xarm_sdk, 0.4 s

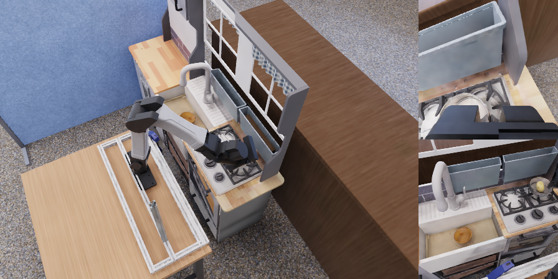R 357 -204 61, 71 -3 -70, -25 -95 -21, 5. Camera -66 -733 1209, 27 50 -83, 88 -47 0
arm.set_servo_cartesian([357.2, -204.1, 60.7, -163.4, -43.0, -26.2])
arm.set_gripper_position(54)

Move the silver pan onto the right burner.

arm.set_servo_cartesian([363.1, -223.3, 49.9, -163.2, -42.3, -30.1])
arm.set_gripper_position(0)
